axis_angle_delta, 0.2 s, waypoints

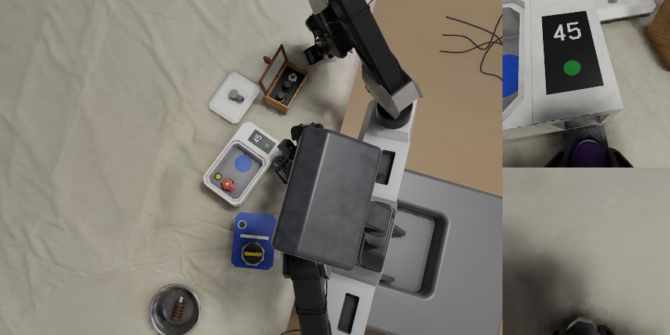R 200 -506 14, 25 -24 -94, -69 -72 0, 19. L 201 -148 74, 34 -20 -92, -49 -87 1, 23. Camera 235 71 1062, 5 -17 -98, -96 -28 0

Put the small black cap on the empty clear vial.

right position: 0.0 0.0 0.0; rotation: -0.96 0.10 0.25 0.1; gripper: 0.6
left position: 0.0 0.1 -0.9; rotation: 0.92 0.38 -0.06 0.5; gripper: 1.1
